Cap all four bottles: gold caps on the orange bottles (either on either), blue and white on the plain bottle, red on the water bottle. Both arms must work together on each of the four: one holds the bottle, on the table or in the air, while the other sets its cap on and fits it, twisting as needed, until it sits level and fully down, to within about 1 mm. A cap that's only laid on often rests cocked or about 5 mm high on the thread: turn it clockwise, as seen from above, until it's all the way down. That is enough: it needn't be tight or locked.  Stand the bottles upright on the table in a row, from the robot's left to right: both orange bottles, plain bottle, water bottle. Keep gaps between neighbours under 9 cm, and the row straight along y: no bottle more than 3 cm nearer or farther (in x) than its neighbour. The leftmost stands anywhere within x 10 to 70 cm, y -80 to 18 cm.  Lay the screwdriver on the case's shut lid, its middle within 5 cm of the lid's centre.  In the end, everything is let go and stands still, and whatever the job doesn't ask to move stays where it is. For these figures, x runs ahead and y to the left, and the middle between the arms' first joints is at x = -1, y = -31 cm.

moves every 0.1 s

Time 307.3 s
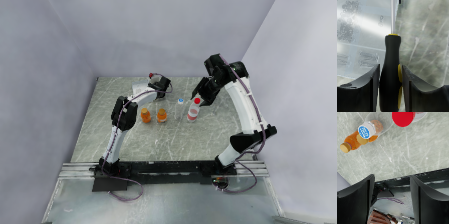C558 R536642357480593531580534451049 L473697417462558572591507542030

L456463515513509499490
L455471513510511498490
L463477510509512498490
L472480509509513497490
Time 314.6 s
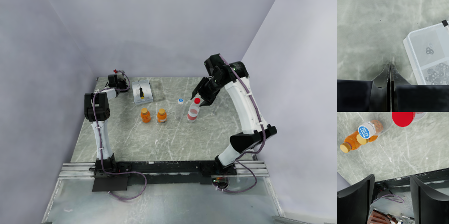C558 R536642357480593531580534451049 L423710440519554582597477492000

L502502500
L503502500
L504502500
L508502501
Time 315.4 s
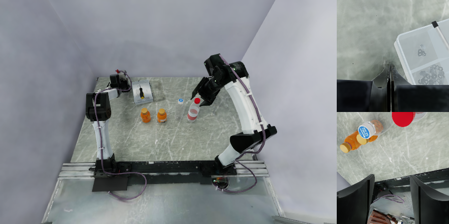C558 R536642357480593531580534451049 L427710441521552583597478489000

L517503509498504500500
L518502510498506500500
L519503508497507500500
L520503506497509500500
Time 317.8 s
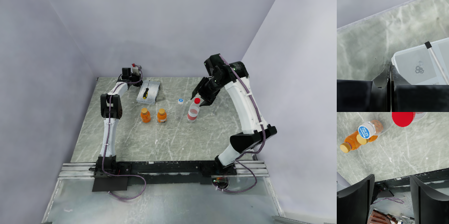C558 R536642357480593531580534451049 L451710453547552571588480456000

L512503492496504498500
L511503492496504498500
L511503492496504498500
L511503492496503498500
L511503492496503498500
L510503492496503499500
L510503492496503499500
L511503492496503499500
L511503492496503498500
L510503492496503498500
L510503492496503498500
L510503492496503499500
L510503492496503498500
L511503492496503498500
L510503492496503498500
L510503492496503498500
L511503492496503499500
L511503492496503499500
L510503492496503498500
L510503492496503498500
L510503492496503498500
L510503492496503498500
L510503492496503498500
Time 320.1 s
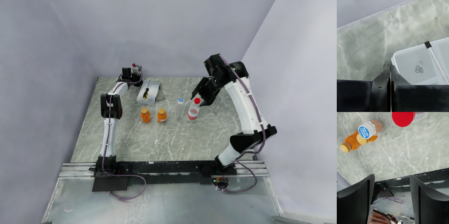C558 R536642357480593531580534451049 L452710453548551571587480455000

L510503493496503499500
L509503493496502499500
L507503494496501499500
L505503495497501499500
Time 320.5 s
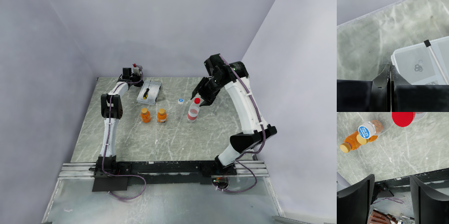C558 R536642357480593531580534451049 L453710452550552570586479454000

L504503496497501500500
L504503496497501500500
L501500496
L497498496
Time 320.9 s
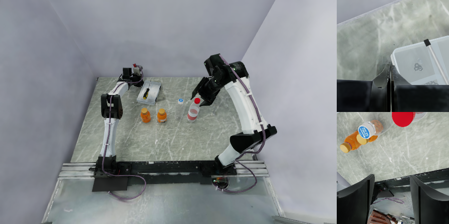C558 R536642357480593531580534451049 L453710452550552569586478454000

L489492495
L482487494
L477485485498503501514
L472482477499504503507
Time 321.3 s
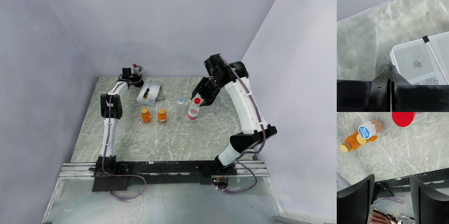C558 R536642357480593531580534451049 L453710450553552566584477451005

L473483464499507506508
L471484459501509508500
L471483458504511509506
L473483458505512510505
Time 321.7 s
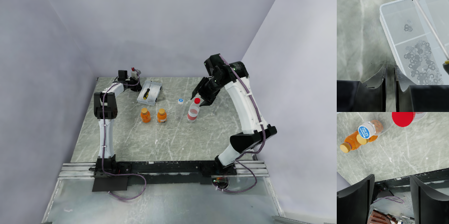C558 R536642357480593531580534451049 L450710436558557558579479443010

L473483458506512510508
L474484458507512510505
L474483458507513510508
L474483458507513510505
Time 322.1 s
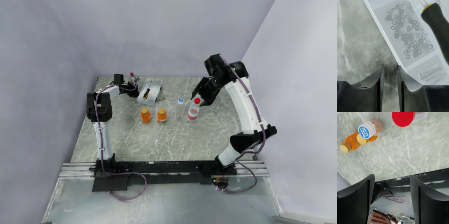C558 R536642357480593531580534451049 L446710423561560552573484433017

L475483458507513510508
L476483456506514510505
L479484459506513509507
L481486462506513508500
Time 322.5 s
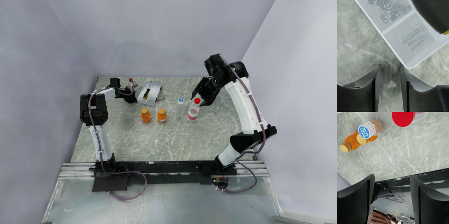C558 R536642357480593531580534451049 L442710408563564543562491422027

L488489473506509506500
L495493483506507505500
L502495494505503503500
L506499500504501503500
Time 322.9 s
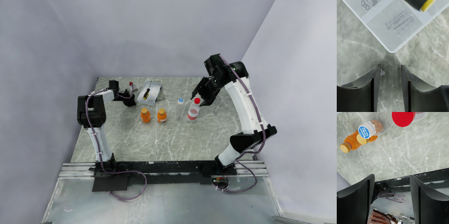C558 R536642357480593531580534451049 L441710403564565541557496418028

L508499504503500502500
L511500506502499502500
L510500508501498502500
L505500511501496502500
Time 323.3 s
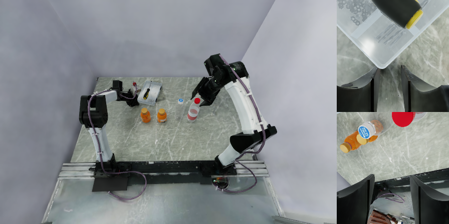C558 R536642357480593531580534451049 L447710403566564539553497416028

L502501513501494502500
L504500515501494502500
L506500515501494502500
L508500515501494502500
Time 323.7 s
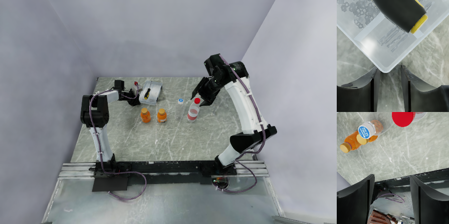C558 R536642357480593531580534451049 L450710405565565541555498417028

L508500514501493502500
L506500513501493502500
L504500513501493501500
L503500512501493501500
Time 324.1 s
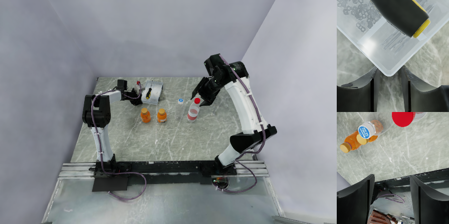C558 R536642357480593531580534451049 L453710406563565543557498418029

L503500512501493501500
L502500512501494501500
L502500511501494501500
L501500511501495501500
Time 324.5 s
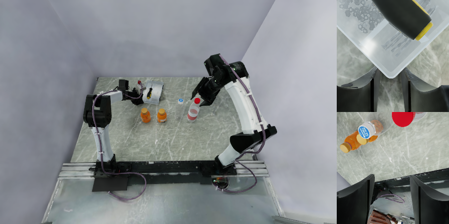C558 R536642357480593531580534451049 L455710407562565544559498419029

L499500510501495502500
L498500510501495502500
L497500509501496502500
L496500509501496502500
